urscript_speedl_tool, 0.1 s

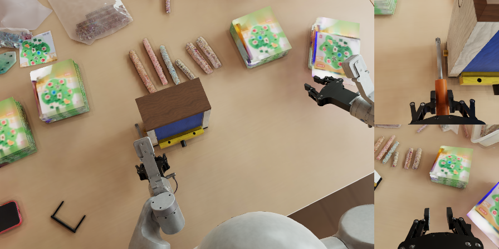R 346 932 389, -54 56 63, 76 0 65, 29. L -107 1064 206, -25 72 64, 92 -2 39, 20. Camera 1126, 0 96 28, 100 0 0

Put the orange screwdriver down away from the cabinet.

speedl(in_tool([0.000, 0.000, 0.000, 0.00, 0.00, 0.00]), a=5) # right
rq_move(150) # right
speedl(in_tool([0.106, -0.149, 0.014, -0.98, -0.01, 0.84]), a=5) # left
rq_move(255) # left
